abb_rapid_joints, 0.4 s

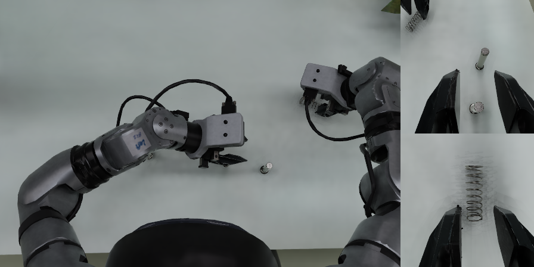R joints -61 -46 51 53 4 14 67, 338 -244 19, 8 21 -98, 93 -37 0, 29. L joints -55 39 -49 -18 -38 47 -35, 225 -66 103, -5 -81 -58, -100 3 5, 32. Camera 99 7 718, 24 0 -97, 0 -100 0
T_ROB_R: MoveAbsJ [-60.9,-45.8,50.8,53.2,4.5,13.8,67.2], vmax, fine, tool0;
T_ROB_R: g_MoveTo 29.0;
T_ROB_L: MoveAbsJ [-54.5,39.0,-49.2,-17.9,-38.0,46.9,-35.5], vmax, fine, tool0;
T_ROB_L: g_MoveTo 32.0;

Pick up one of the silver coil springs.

T_ROB_R: MoveAbsJ [-60.8,-45.3,51.5,53.5,4.1,13.5,67.3], vmax, fine, tool0;
T_ROB_R: g_MoveTo 28.7;
T_ROB_L: MoveAbsJ [-46.8,44.4,-42.3,-16.4,-40.3,36.5,-38.8], vmax, fine, tool0;
T_ROB_L: g_MoveTo 32.1;
